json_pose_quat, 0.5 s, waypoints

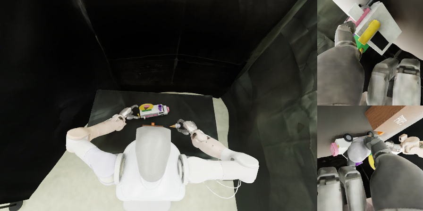R 334 -207 121, 22 57 -79, -98 12 -18, 34, tips -47 -76 200, -45 -120 199, -22 -78 98, -3 -80 91, 16 -86 80. L 463 151 84, 16 -73 -66, 97 23 -1, 93, tips -59 46 197, -59 156 196, -25 79 97, -3 80 94, 15 86 83. Camera -11 -22 1219, 44 -1 -90, 1 -100 2
{"right": {"position": [0.334, -0.207, 0.121], "rotation": [0.291, -0.650, 0.688, 0.140], "gripper": 0.034, "thumb": [-0.047, -0.076, 0.200], "index": [-0.045, -0.120, 0.199], "middle": [-0.022, -0.078, 0.098], "ring": [-0.003, -0.080, 0.091], "little": [0.016, -0.086, 0.080]}, "left": {"position": [0.463, 0.151, 0.084], "rotation": [0.317, 0.564, 0.717, -0.259], "gripper": 0.093, "thumb": [-0.059, 0.046, 0.197], "index": [-0.059, 0.156, 0.196], "middle": [-0.025, 0.079, 0.097], "ring": [-0.003, 0.080, 0.094], "little": [0.015, 0.086, 0.083]}}

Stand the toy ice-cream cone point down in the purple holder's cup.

{"right": {"position": [0.425, -0.170, 0.241], "rotation": [0.186, -0.756, 0.622, -0.081], "gripper": 0.013}, "left": {"position": [0.463, 0.152, 0.084], "rotation": [0.317, 0.563, 0.718, -0.259], "gripper": 0.095, "index": [-0.058, 0.155, 0.196], "ring": [-0.003, 0.080, 0.093]}}
